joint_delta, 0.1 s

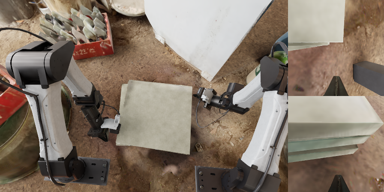R joints -16 158 60 31 -55 -84, 381 -221 25, 45 72 -53, 89 -33 31, 0. L joints 3 139 45 -32 15 95, 120 215 69, -56 -28 -78, -81 3 58, 0. Camera 53 11 776, 38 6 -92, 7 -100 -3

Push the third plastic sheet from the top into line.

R499505512506490494500 L501500500503501500500
